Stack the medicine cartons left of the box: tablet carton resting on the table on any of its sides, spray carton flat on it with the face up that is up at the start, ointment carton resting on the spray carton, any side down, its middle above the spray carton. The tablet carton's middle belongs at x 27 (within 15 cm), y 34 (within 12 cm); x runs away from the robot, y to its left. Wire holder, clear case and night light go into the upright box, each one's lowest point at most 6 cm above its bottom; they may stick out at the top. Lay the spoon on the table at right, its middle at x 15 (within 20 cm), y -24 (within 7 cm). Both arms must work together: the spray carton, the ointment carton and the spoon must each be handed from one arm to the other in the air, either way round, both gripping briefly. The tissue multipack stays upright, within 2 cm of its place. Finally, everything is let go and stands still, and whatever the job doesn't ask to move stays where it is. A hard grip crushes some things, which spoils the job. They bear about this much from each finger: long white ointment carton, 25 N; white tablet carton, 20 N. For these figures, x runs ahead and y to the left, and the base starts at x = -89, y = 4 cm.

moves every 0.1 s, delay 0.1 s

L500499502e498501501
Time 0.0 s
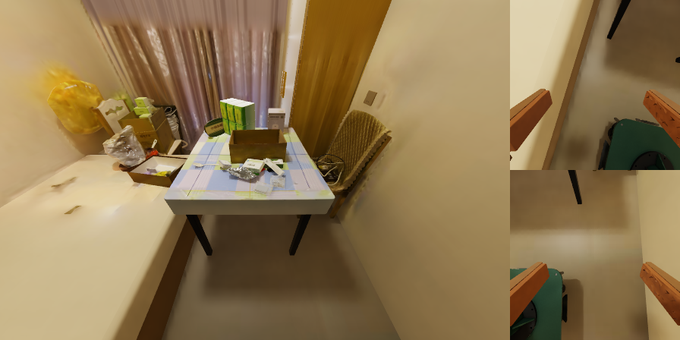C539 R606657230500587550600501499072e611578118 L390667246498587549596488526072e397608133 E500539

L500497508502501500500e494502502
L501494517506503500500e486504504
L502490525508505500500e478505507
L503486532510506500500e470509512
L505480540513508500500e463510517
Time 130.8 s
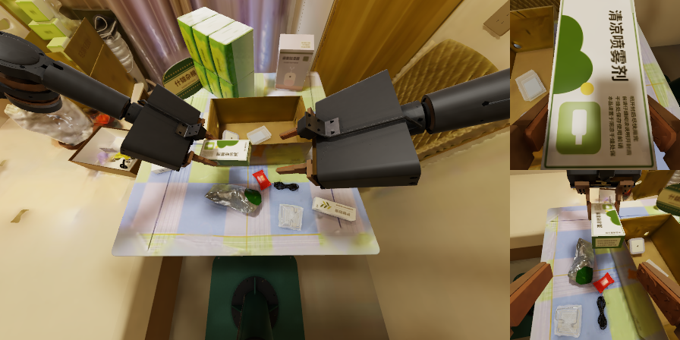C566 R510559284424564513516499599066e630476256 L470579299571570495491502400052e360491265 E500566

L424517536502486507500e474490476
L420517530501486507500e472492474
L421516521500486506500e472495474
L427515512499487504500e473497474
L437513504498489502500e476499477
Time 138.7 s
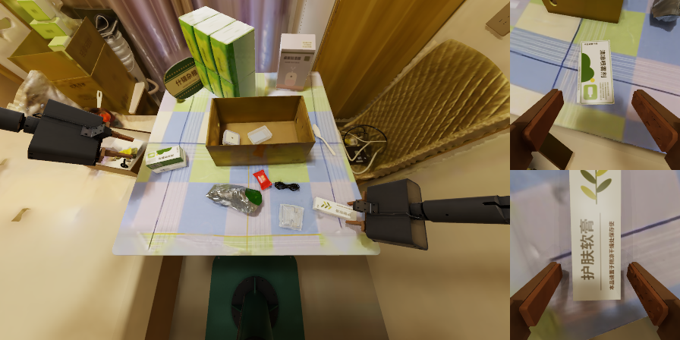C566 R570617265469595510534501594051e636484259 L405594310559579516525501403053e336490242 E500566

R499504501
R499503500
R499502500
R499502500
R499502500
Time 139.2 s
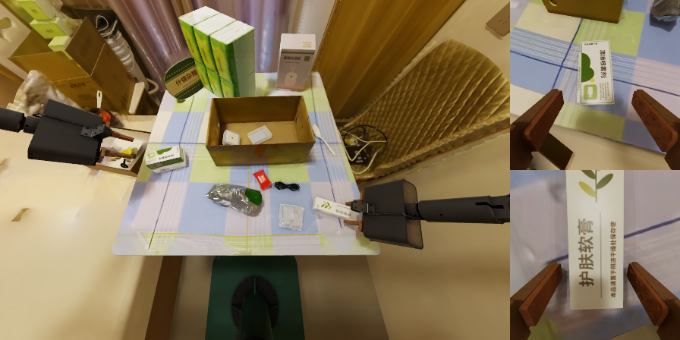C566 R570618265469595510534501594051e636486261 L405594310559579516525501403053e336490242 E500566

R499502500
R499503500
R500503500
R500502500
R499502501
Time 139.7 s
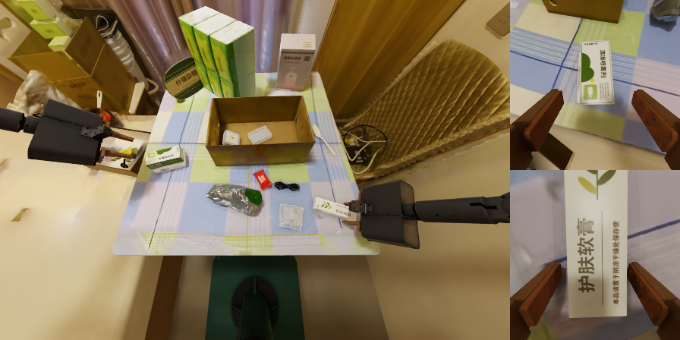C566 R570619265469595510534501594051e636487262 L405594310559579516525501403053e336490242 E500566

R499502501
R499502500
R499502500
hold
hold
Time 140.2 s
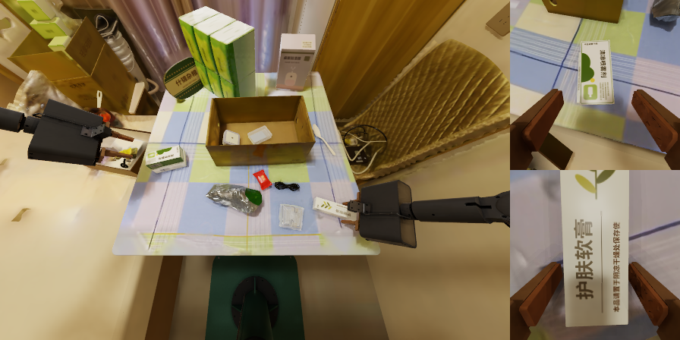C566 R569620265469595510534501594051e636488263 L405594310559579516525501403053e336490242 E500566

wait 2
R500500500500500500495
R500500500500500500495
R500500500500500500493
R500500500500500500493
R500500500500500500493
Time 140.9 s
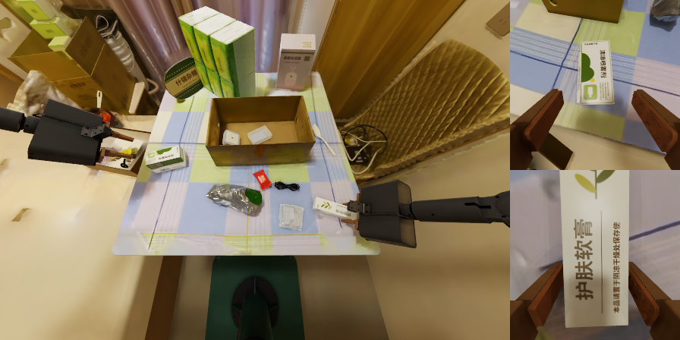C566 R569620265469595510534501594042e636488263 L405594310559579516525501403053e336490242 E500566

R500500500500500500493
R500500500500500500493
hold
hold
hold
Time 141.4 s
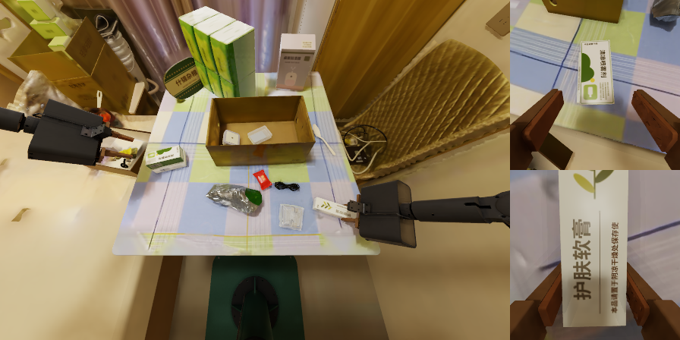C566 R569620265469595510534501594036e635486261 L405594310559579516525501403053e336490242 E500566

R500500500500500500507
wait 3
R500488500
R500475500
R500470502
R501470502
R501482501
R500495502
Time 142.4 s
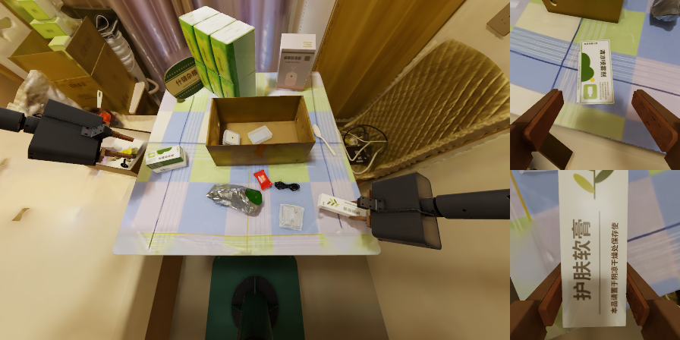C566 R569607266469594511533500594036e631474251 L405594310559579516525501403053e336490242 E500566

hold
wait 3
R495499506501499500500e496499502
R480495520504498500500e481497509
R455490535507496501500e463496517
R426484541508494504500e447497523
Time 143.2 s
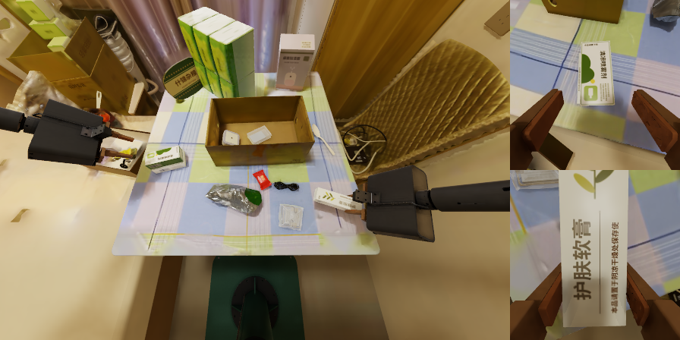C566 R560606274468594515531495595036e622473254 L405594310559579516525501403053e336490242 E500566

R398479534507492508500e438501524
R376473517505491512500e433505523
R368469496501491514500e435509518
R377469478498492514500e442511513
R402473471497494513500e456511509
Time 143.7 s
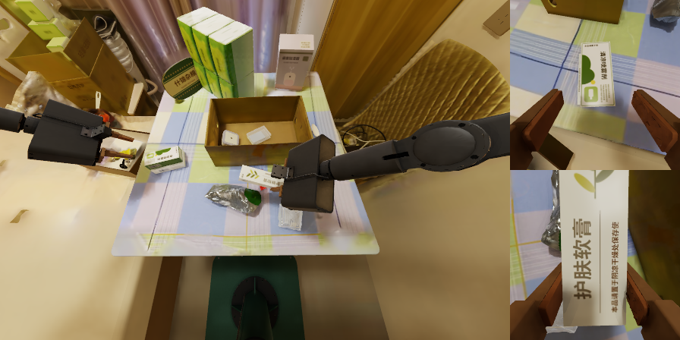C566 R498591281446583515520495598036e594474263 L405594310559579516526501403053e336490242 E500566

R441483477497496508500e474508506
R477493490498498503500e490503502
R496498498
R500500499
hold
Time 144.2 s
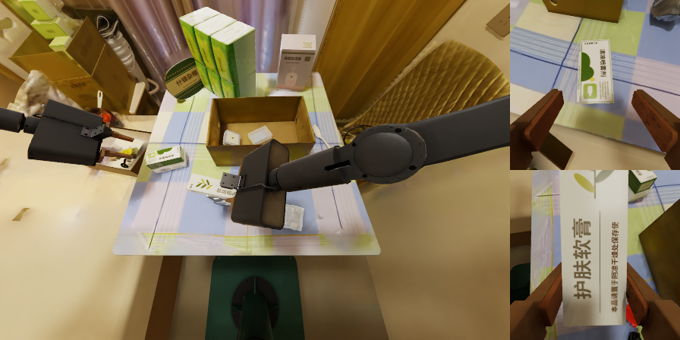C566 R483586274440579510517500599036e584477265 L405594310559579516526501403053e338488243 E500566

hold
L507495501501501500500e503497501
L526482501502504500500e513489504
L550467497503508500500e525479507
L572459487503513500500e536473508
L586459472502516500500e544471509
L590467456501518501500e548472508
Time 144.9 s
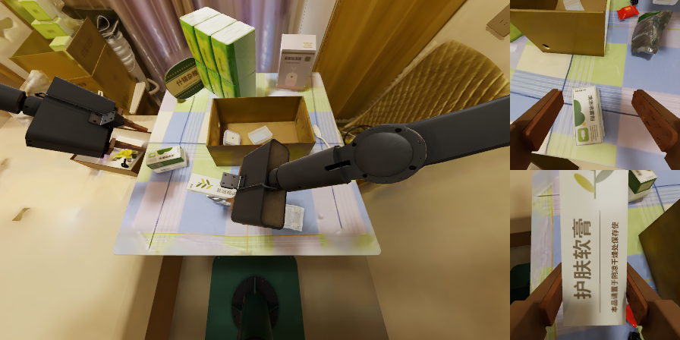C566 R483586274440579510517500599036e584477265 L434576305562578510509505401053e350479245 E500566

L584477443499518502500e548476507
L570487438497517502500e543481506
L551494445497514502500e535487504
L529499464497508502500e522493503
L511500485499503501500e509497501
